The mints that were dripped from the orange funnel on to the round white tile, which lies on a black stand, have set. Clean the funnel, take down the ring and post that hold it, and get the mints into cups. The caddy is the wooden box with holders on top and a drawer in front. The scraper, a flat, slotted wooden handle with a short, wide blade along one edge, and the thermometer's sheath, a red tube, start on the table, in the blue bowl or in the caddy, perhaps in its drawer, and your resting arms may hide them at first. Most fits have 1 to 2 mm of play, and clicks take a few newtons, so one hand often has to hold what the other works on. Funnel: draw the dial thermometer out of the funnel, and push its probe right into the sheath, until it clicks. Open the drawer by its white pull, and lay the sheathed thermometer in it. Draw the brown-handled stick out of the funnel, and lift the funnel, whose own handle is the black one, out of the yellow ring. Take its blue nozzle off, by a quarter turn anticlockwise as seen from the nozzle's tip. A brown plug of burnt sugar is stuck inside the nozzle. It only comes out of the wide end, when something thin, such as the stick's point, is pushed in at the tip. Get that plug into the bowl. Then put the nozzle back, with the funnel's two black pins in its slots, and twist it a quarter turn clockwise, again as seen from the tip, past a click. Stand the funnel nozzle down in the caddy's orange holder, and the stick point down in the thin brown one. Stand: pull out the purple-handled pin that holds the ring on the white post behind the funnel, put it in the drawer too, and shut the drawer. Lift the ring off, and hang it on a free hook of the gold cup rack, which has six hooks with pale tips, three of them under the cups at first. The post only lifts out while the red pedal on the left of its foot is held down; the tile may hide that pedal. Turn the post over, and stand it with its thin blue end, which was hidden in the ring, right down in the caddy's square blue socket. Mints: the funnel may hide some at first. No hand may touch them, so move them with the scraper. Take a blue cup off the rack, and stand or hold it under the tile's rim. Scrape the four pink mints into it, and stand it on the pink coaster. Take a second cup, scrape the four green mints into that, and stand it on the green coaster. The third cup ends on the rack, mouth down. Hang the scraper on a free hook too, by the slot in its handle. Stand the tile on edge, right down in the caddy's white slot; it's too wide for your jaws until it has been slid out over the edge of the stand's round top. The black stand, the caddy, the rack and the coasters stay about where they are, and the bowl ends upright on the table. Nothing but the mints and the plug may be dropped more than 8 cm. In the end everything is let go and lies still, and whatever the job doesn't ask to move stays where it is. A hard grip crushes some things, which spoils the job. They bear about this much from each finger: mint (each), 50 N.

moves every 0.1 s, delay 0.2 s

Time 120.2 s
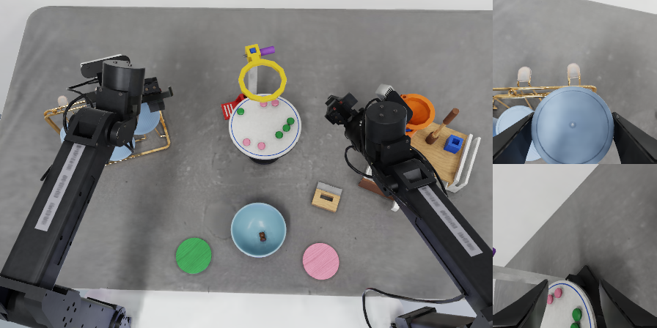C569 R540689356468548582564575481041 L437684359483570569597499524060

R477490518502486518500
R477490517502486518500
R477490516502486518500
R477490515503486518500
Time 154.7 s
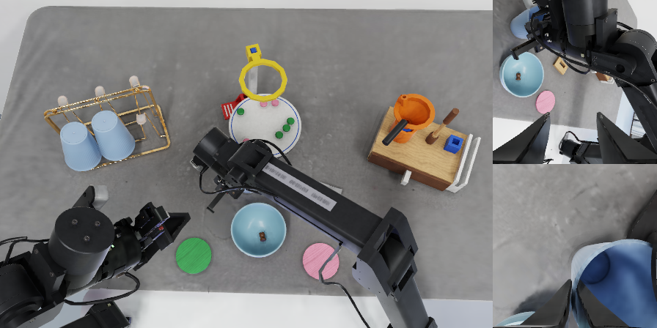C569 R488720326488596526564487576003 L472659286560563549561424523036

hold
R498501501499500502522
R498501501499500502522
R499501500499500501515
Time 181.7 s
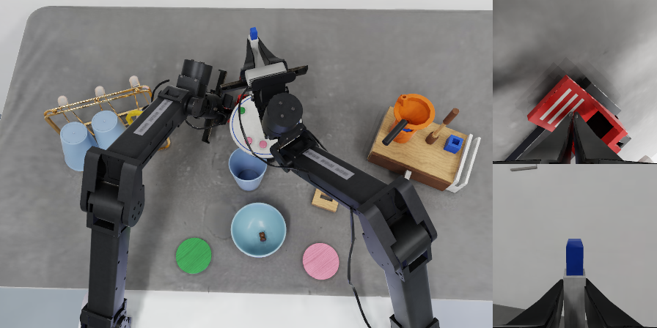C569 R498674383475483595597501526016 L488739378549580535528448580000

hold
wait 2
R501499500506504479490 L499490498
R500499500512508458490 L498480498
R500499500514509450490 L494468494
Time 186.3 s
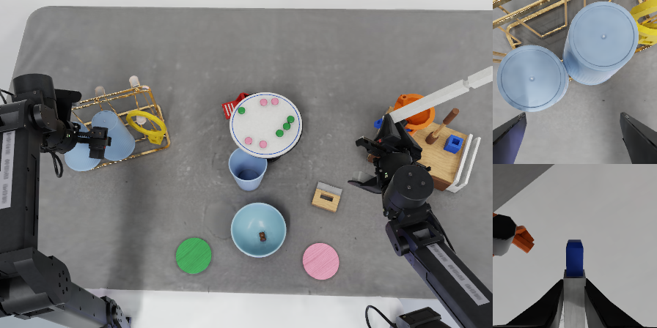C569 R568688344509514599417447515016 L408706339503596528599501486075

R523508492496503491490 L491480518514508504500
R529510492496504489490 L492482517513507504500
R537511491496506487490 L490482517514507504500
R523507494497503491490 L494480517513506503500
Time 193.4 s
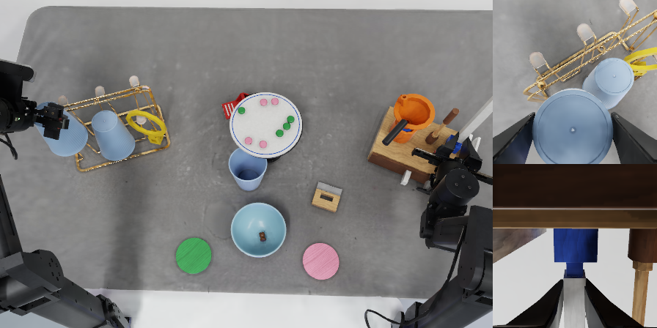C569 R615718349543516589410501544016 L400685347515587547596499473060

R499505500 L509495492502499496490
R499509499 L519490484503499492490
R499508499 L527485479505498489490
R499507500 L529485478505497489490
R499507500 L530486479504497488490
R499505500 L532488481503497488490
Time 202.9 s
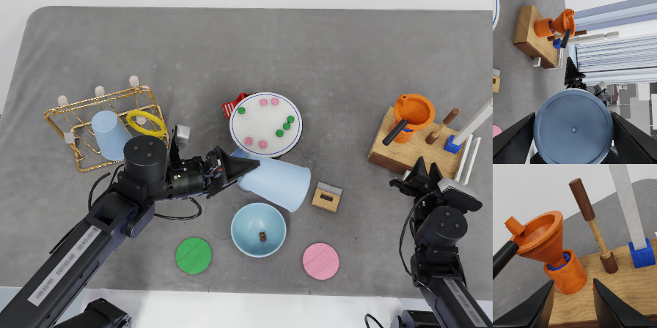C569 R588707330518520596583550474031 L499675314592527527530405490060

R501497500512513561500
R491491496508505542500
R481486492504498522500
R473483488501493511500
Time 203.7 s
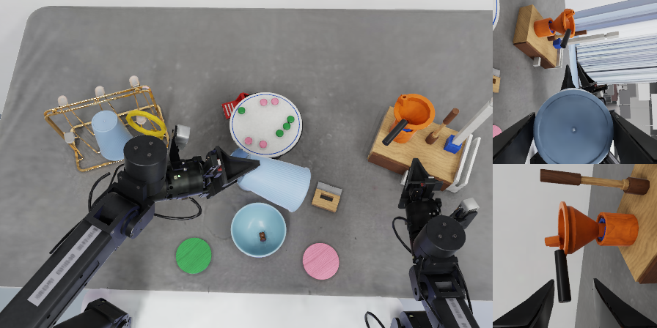C569 R578700326504517598508598482031 L499675314592527527530405490060

R471482486500491508500
R472482486500492508500
R472482485501492508500
R474482485501492508500
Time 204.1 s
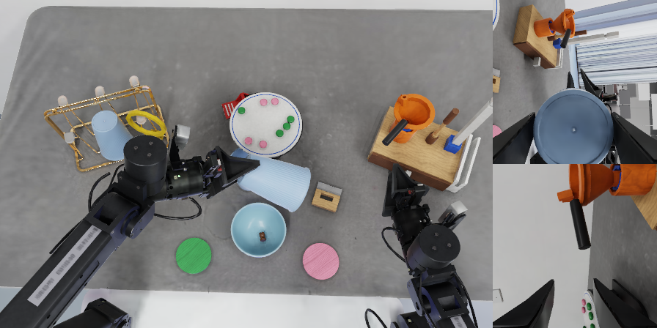C569 R565694321489516598500599484031 L499675314592527527530405490060

R474481486501492508500
R473480486501492509500
R473480486501492509500
R473480486501492509500
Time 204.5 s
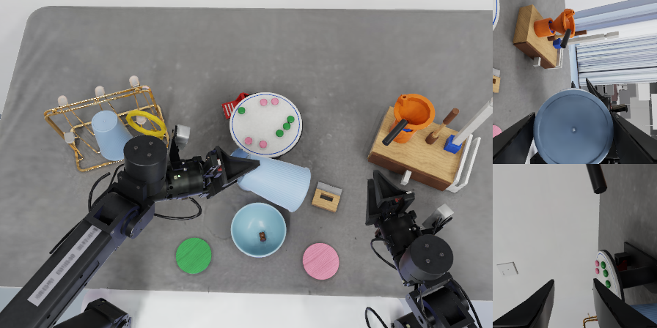C569 R553688315474513596492598484031 L499675314592527527530405490060

R473479486502492509500
R474479486502493508500
R476478487502494508500
R480479489502495508500
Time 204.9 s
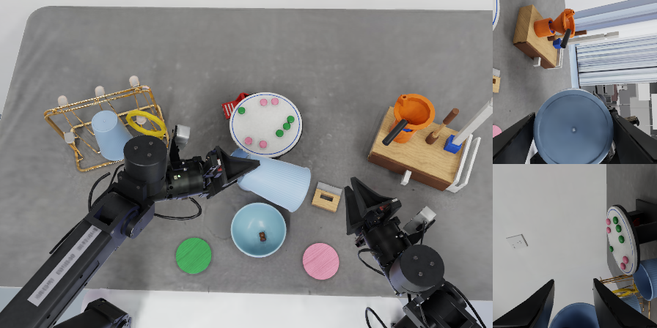C569 R541682310460509591483597483031 L499675314592527527530405490060

R485482492502496507500
R488485494502496506500
R491487495502497505500
R492488495501498504500
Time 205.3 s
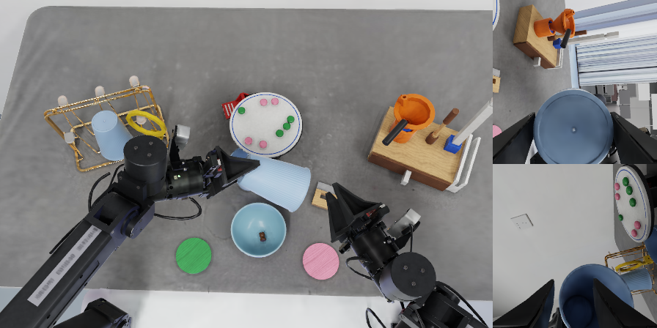C569 R533677306451504587477596482031 L499675314592527527530405490060

R494488496501499503500
R496489497501499503500
R497491498502499503500
R496491498502499503500
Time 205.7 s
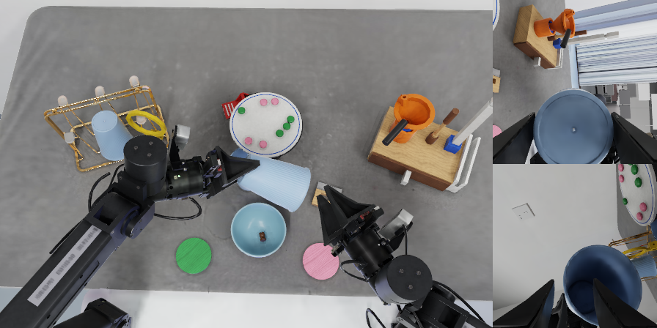C569 R529675304448503585475595482031 L499675314592527527530405490060

R495491497501499503500
R498493498
R501493499
R502494500
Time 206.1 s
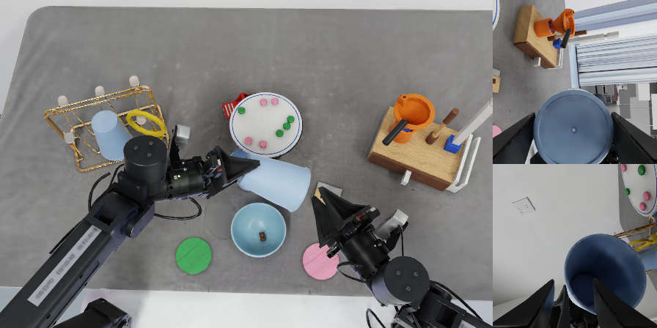C569 R526674303445501584473595481031 L499675314592527527530405490060

R502494501
R502494501
R502494501
R502496500
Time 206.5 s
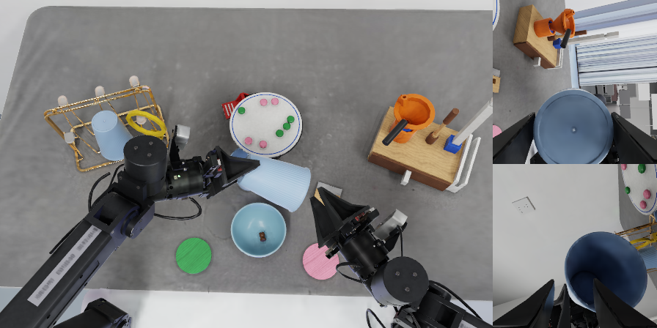C569 R526673303446501584473594481031 L499675314592527527530405490060

R502498500
hold
hold
hold
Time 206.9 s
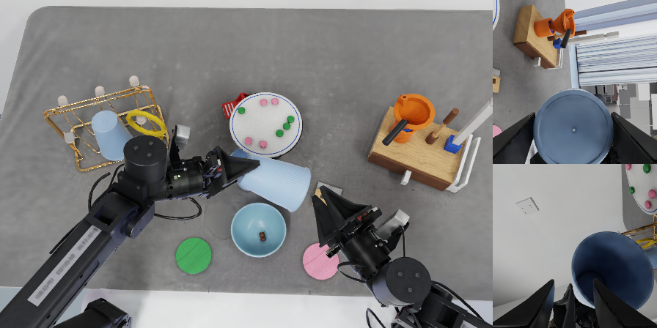C569 R527672303446500584472594482031 L499675314592527527530405490060

R496501507501499500500
R492501514
R492500510
R492498508
R492496509
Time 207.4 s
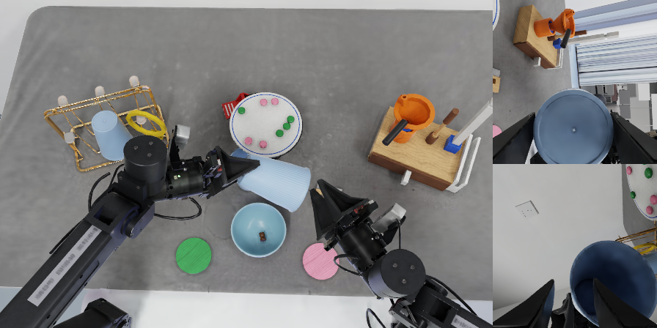C569 R526673306447500585472594482031 L499675314592527527530405490060

R492498508501499501500
R494497506
R495497505
R495498505
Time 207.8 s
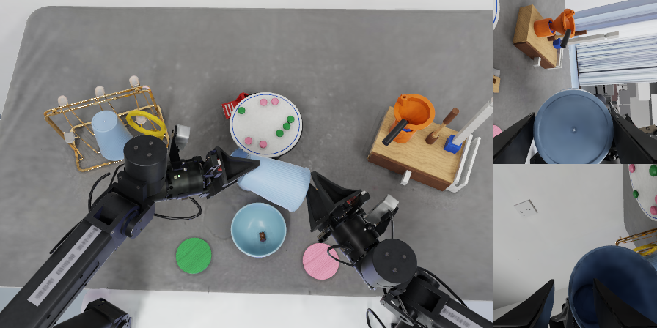C569 R523673310447500585472594482031 L499675314592527527530405490060

R495499505
R494498505
R495498504
R497498502
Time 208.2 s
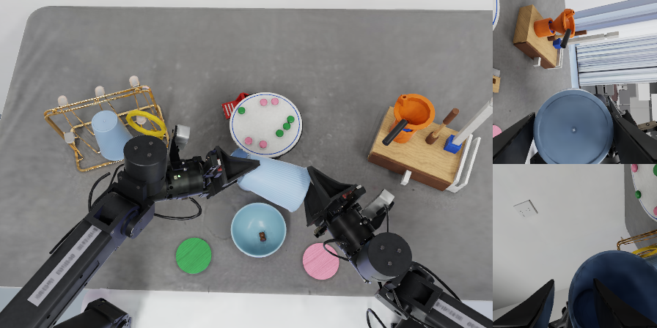C569 R522673312447500585472594483031 L499675314592527527530405490060

R498499500
R498499500501499501469
R498499500501499501469
R499500499500499500484
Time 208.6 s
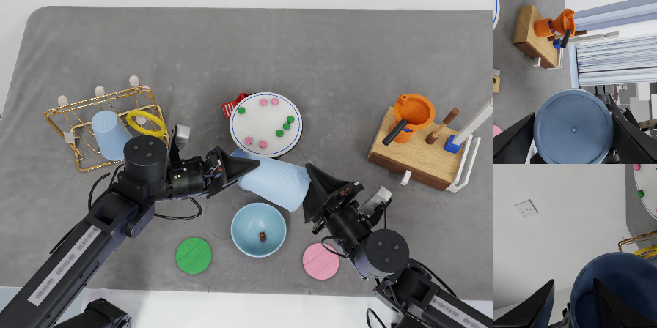C569 R521673313447499585471594483024 L499675314592527527530405490060

R499498499501499501493
R500499500501499500493
R500498500501499501493
hold
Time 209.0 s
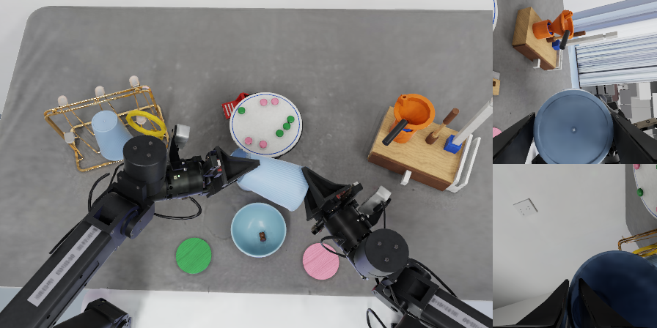C569 R521673313446499584471594483007 L499675314592526528530405488060

hold
hold
hold
hold
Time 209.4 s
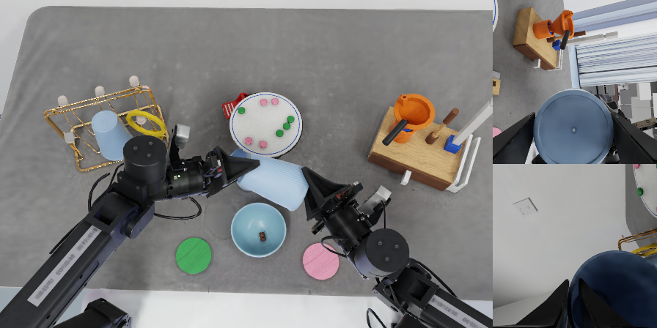C569 R521673313446499584471594483007 L499675314592526528531405488060

hold
hold
L500500500499500499523
L500500500499500499523
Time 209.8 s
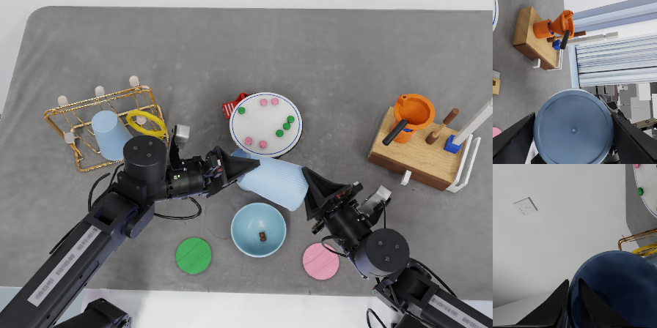C569 R521673313446499584471594483007 L499675314592526528530405489060

L501500500501500500518
R500504500 L500499502505500501500
R500505500 L500499502505500501500
R500505500 L500499502504500501500
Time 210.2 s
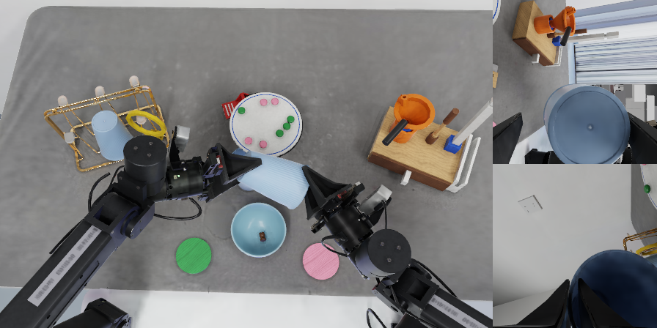C569 R521671313445496584470594485006 L499675314593527526529404494081

R500504500 L500498502
R500502500 L492496498
L485495496
L483495495
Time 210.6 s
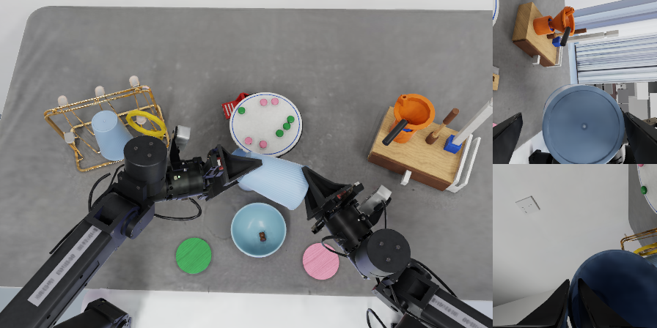C569 R521672313445498584471594484006 L499675314593527527530405491081

L489498494
L492499494
L492498495
L492498495
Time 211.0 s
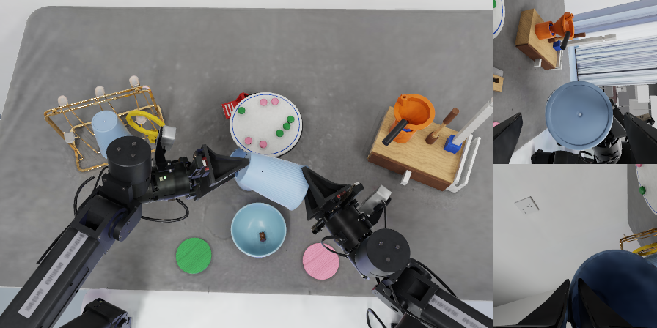C569 R521672313445498584471594483006 L494673313592526529530405490081

L493498495
L493498495
L493498496
L494498496
